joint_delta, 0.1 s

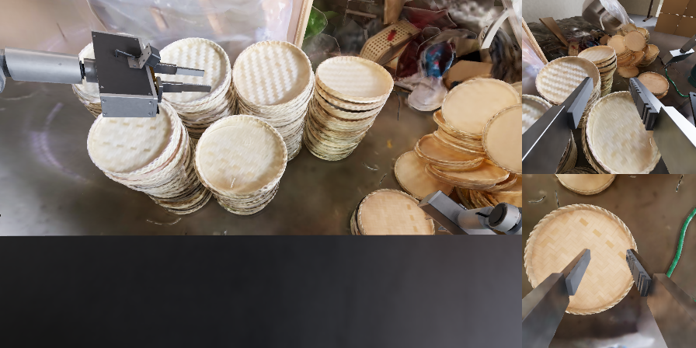R joints 87 -86 -62 -111 -3 91 21, 346 -517 270, 23 -26 -94, -75 -66 0, 39. L joints -121 -59 128 -127 -61 59 7, 531 117 638, 33 -85 -42, -93 -36 0, 38. Torso joints 155. Base. Camera 145 0 993, 45 0 -89, 0 -100 0

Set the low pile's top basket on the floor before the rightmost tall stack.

R500500500500500500500499 L500500500500500500500499 T486 B500500500
